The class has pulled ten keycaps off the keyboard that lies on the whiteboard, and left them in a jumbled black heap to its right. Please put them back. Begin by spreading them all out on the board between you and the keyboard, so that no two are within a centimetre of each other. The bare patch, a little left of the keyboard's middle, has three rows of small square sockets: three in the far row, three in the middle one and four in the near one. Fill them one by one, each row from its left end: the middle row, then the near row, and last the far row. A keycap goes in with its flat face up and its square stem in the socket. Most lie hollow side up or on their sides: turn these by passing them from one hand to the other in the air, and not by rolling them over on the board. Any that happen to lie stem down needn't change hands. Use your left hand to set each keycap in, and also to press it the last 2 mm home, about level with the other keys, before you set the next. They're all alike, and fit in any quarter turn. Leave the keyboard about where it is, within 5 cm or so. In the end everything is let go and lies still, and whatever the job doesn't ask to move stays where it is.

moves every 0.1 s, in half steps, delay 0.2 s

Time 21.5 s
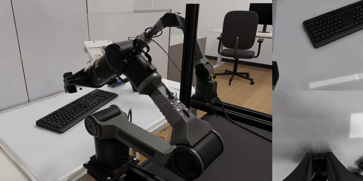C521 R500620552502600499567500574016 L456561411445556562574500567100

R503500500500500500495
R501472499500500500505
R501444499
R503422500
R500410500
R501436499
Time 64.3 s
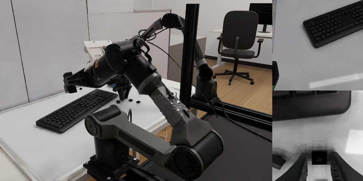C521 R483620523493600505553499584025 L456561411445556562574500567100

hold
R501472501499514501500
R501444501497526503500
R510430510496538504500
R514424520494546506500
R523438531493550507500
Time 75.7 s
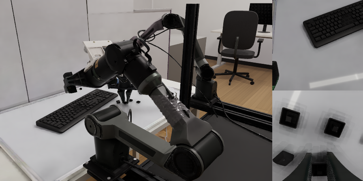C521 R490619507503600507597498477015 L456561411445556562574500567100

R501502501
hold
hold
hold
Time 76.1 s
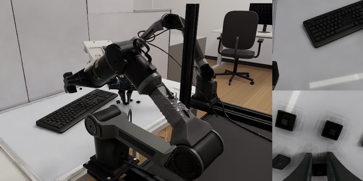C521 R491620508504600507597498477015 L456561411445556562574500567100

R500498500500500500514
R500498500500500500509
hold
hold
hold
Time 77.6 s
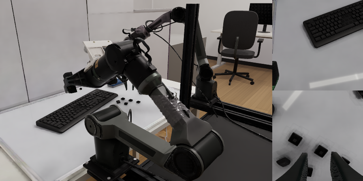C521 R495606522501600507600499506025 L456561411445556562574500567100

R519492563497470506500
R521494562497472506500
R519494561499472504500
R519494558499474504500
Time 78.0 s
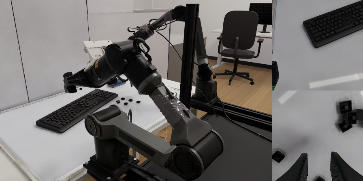C521 R500606534500600505597498522025 L456561411445556562574500567100

R512494542499480504500
R506502531497484506500
R503508523497488506500
R502512521499490504500
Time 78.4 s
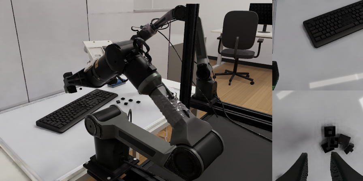C521 R504606543500600504594499535025 L456561411445556562574500567100

R502514518497492503500
R502516516497494503500
R503514514499494501500
R502514513499494501500
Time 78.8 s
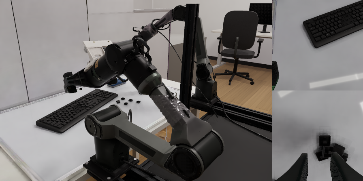C521 R504608547498600504591500541025 L456561411445556562574500567100

R502512513499494501500
R500512511
R499508507
R497504503
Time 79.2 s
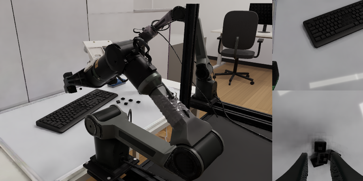C521 R505609549498600503590500544025 L456561411445556562574500567100

hold
hold
hold
hold
hold
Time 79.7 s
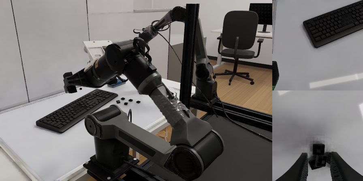C521 R505610549498600503590500545025 L456561411445556562574500567100

hold
hold
hold
R499518501499504499500
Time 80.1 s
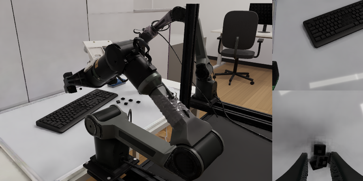C521 R505610549497600503590501544025 L456561411445556562574500567100

R500532503497506497500
R499536504497508497500
R499528504497508497500
R499522501499506499500
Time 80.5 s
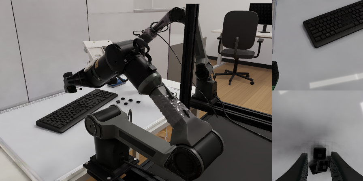C521 R505613550498600502590501543025 L456561411445556562574500567100

R499518501499504499500
R497516503
R499516501500504497500
R499516501
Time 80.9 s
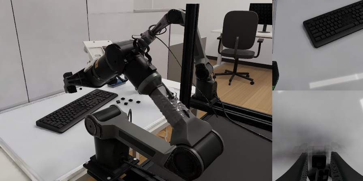C521 R505618550500600500591500542025 L456561411445556562574500567100

R497516500500502497500
R496510501
R494504503
R494502503
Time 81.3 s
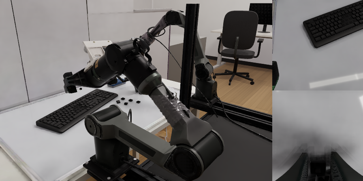C521 R506621549502600499591499540025 L456561411445556562574500567100

R494502503
R493500502
R494502503
R496502501
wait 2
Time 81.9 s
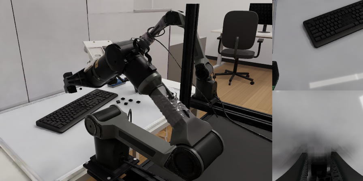C521 R505621550501600499592499540025 L456561411445556562574500567100

hold
R499500501500500500485
R500500500500500500485
R500500500500500500492
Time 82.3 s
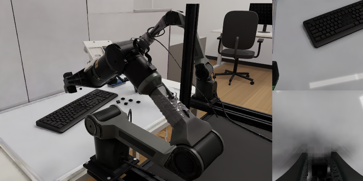C521 R505621550501600500592499540021 L456561411445556562574500567100

R501500499500500500494
R501500499500500500494
R501500499499500499494
R501474499500500500504
R501446499
R500422500
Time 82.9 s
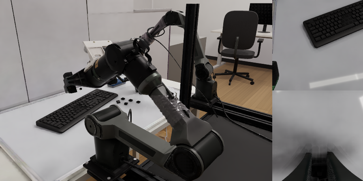C521 R505621550501600500592499540016 L456561411445556562574500567100

R499404501
R500426500
R501454499
R503476497
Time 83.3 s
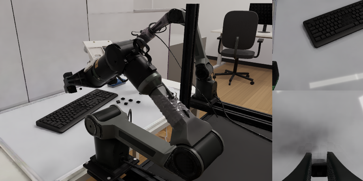C521 R505612550501600500592499539016 L456561411445556562574500567100

R500482497
R500482497
R499482499
R499486499
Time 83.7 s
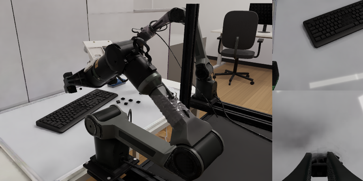C521 R505609550502600500592498539016 L456561411445556562574500567100

R499490499
R499496499
hold
hold
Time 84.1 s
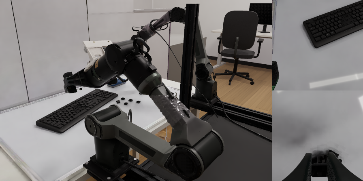C521 R505608550501600500592499540016 L456561411445556562574500567100

hold
R495502470499488499500
R491504441500474500500
R492504439500474500500
R495510431499470499500
R492512428500468500500
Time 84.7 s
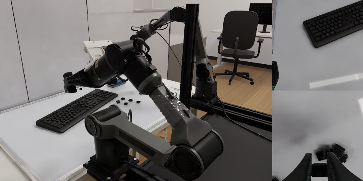C521 R503607545501600500589499546016 L456561411445556562574500567100

R493510441500472500500
R492510434500470500500
R490510429501466501500
R495510442501472501500
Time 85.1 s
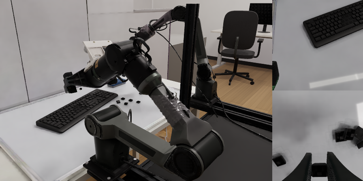C521 R501608534502600500580499560016 L456561411445556562574500567100

R493510435501470501500
R492510431500466500500
R493510444500472500500
R492514436503468500500
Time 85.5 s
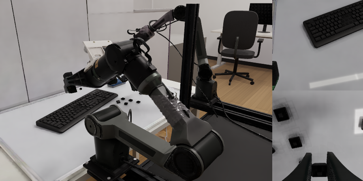C521 R499608523501600500569499572016 L456561411445556562574500567100

R492518434503468500500
R495520442501472499500
R496532452501472499500
R497538466501474499500
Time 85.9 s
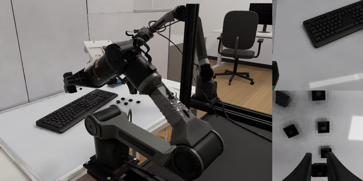C521 R496608512500600500556500583016 L456561411445556562574500567100

R497542472501476499500
R498540476501480499500
R501536482501484499500
R504532490501488499500
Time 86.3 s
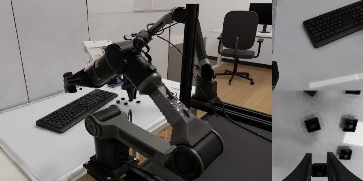C521 R494612506500600500545500589016 L456561411445556562574500567100

R507532498501492499500
R507532501503494497500
R507532504503494497500
R506532503501494499500
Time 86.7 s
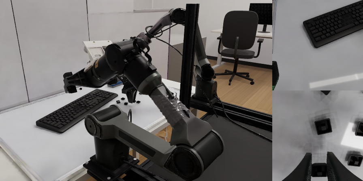C521 R494616504500600500541500591016 L456561411445556562574500567100

R507528504
R509522503
R509518503
R507516504
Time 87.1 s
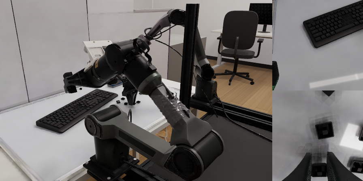C521 R494618504500600500539500592016 L456561411445556562574500567100

R507514504
R507514504
R507514504
R506512503
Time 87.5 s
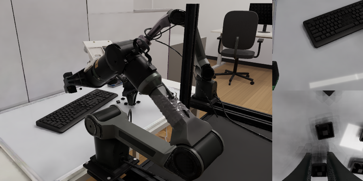C521 R494619504500600500539500592016 L456561411445556562574500567100

R504508501
R501504501
hold
hold
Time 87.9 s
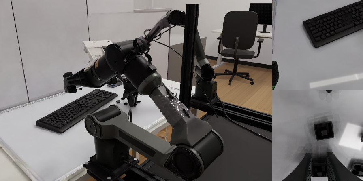C521 R494620504501600500538500593016 L456561411445556562574500567100

hold
R500500500500500500514
R500500500501500499508
hold
hold
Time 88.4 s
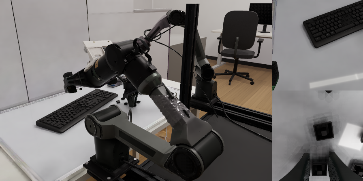C521 R494620504501600500538500593023 L456561411445556562574500567100

hold
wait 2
R497474500503492511500
R497452500506484523500
R502440507510478532500
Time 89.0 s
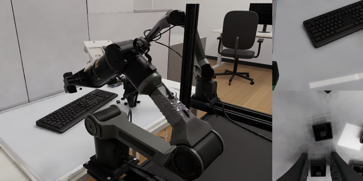C521 R495620504501600501537499593024 L456561411445556562574500567100

R503438511510476538500
R517448528513474541500
R529454542515474542500
R539470555515478539500
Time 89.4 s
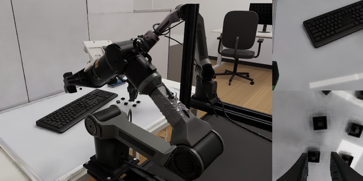C521 R495612506485599505527499596024 L456561411445556562574500567100

R543482564513480538500
R541490562510484532500
R542492563508490530500
R542492563508494530500
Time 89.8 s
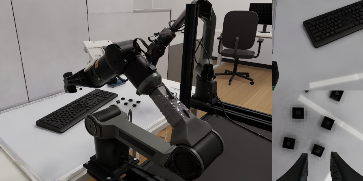C521 R501607514464593510515495599024 L456561411445556562574500567100

R546494567508496530500
R530494543507496521500
R530494543505500521500
R533492549502506521500
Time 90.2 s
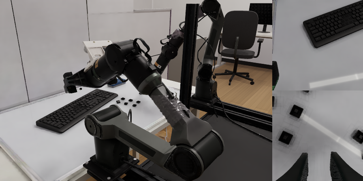C521 R509607525452587512514494599024 L456561411445556562574500567100

R539494555500510523500
R533496541499508518500
R520500534497506514500
R512506531497506511500
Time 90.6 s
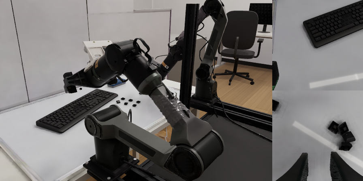C521 R515607534444581516518494598024 L456561411445556562574500567100

R506510525497506509500
R507512518496504507500
R506510517496504504500
R506508514496504504500
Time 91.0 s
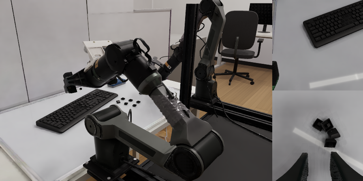C521 R517607539440578517522496598024 L456561411445556562574500567100

R504508513496504504500
R503508514497504506500
R503508514497504506500
R502504510
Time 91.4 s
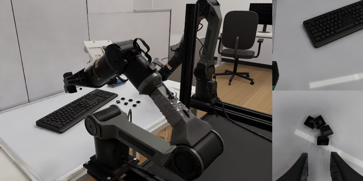C521 R519609542440578517525499597024 L456561411445556562574500567100

R499500504
hold
hold
hold
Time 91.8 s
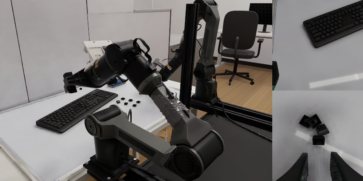C521 R519610543439577517526500597024 L456561411445556562574500567100

R486508503
R477518506500500506500
R475522509
R473514510502500507500
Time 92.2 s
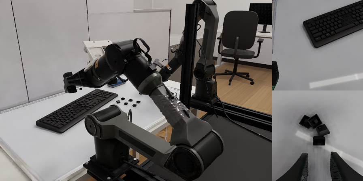C521 R519612543439577516526501597024 L456561411445556562574500567100

R476510510503500506500
R478508509
R480508509501498504500
R480508509
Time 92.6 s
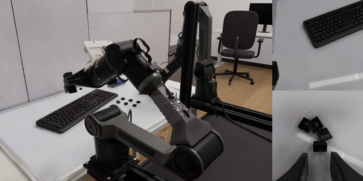C521 R516615543438577515526502597024 L456561411445556562574500567100

R480508509
R482508507
R485502507
R489498506
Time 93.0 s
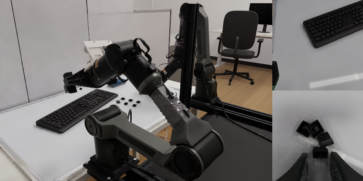C521 R514618544437576515525502597024 L456561411445556562574500567100

R490496504
R492496503
R493496504
R493496504
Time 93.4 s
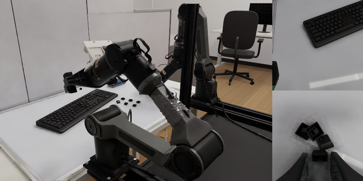C521 R513618544437576515525502597024 L456561411445556562574500567100

R494496503
R496498501
hold
hold
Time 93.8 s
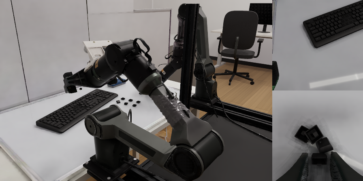C521 R512618545436576515525502597024 L456561411445556562574500567100

hold
hold
R500500500500500503486
R500500500500500503486
R501500499500500500492
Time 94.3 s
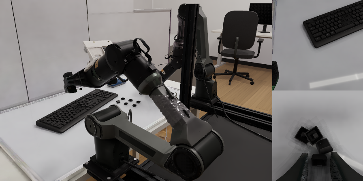C521 R512618545436575515525502597021 L456561411445556562574500567100

R504502499499500499494
R504502499499500499494
R504502499499502499494
R514478497499502499504
R524454495
R523434494
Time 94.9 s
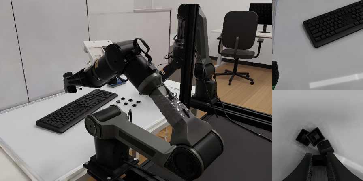C521 R511617545435574515525501597016 L456561411445556562574500567100

R517428491
R511454494
R504476501
R501492504
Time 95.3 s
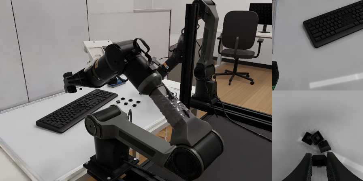C521 R514607544435574515525502597016 L456561411445556562574500567100

R500494506
R499494507
R499494507
R497494506
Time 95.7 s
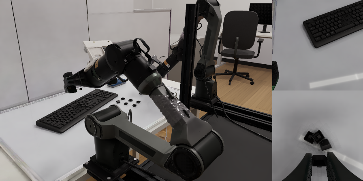C521 R514606543436575515525503597016 L456561411445556562574500567100

R499496504
hold
hold
hold
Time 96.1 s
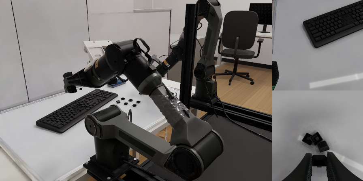C521 R514605544435575515525502597016 L456561411445556562574500567100

R483502478506492491500
R464504454510486484500
R457504444511484480500
R455504440508488477500
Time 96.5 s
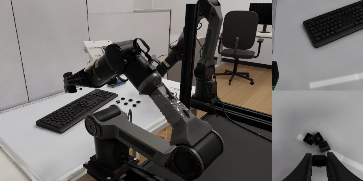C521 R513605542437576515523500597016 L456561411445556562574500567100

R452504437508490474500
R451506433505492472500
R452510429502498469500
R455514429498504467500
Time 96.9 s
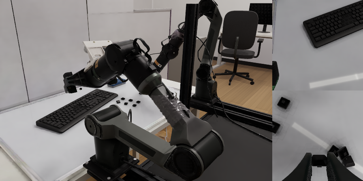C521 R504604533445582515512490599016 L456561411445556562574500567100

R456516427497506466500
R459516427494510463500
R459516424492514462500
R468514435492514468500
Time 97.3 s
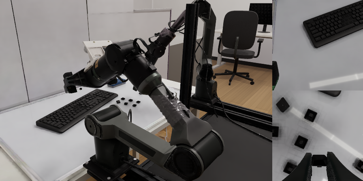C521 R494605522459590516513488599016 L456561411445556562574500567100

R469514434488516466500
R466516431484518465500
R477514444485514472500
R481520445484514471500
